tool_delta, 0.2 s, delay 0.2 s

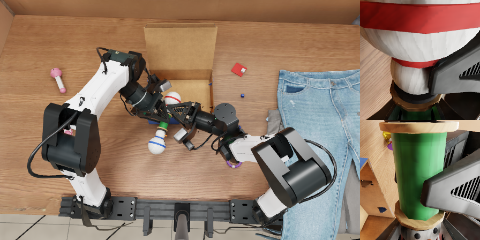R -29 758 301, -91 14 39, -14 -99 3, 29. L -50 758 266, 61 69 -38, 66 -71 -23, 23. Camera 910, 0 94 33, 100 0 0

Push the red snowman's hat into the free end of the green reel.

R498499501500502500489 L502499500500501501489
